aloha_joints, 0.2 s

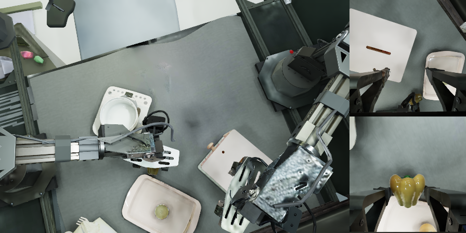R joints -12 21 8 -10 63 -70, 124 -68 46, 15 -8 -99, 45 89 -1, 47. L joints 34 17 -13 0 86 -103, 241 98 183, 0 -1 -100, 72 -69 1, 60. Camera 150 -3 756, -21 6 -98, 33 95 -1
[0.598, 0.289, -0.231, -0.001, 1.498, -1.801, 0.94, -0.216, 0.362, 0.147, -0.170, 1.093, -1.224, 0.73]

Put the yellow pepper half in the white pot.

[0.598, 0.289, -0.231, -0.001, 1.498, -1.801, 0.95, -0.144, 0.211, 0.163, -0.116, 1.200, -1.208, 0.01]
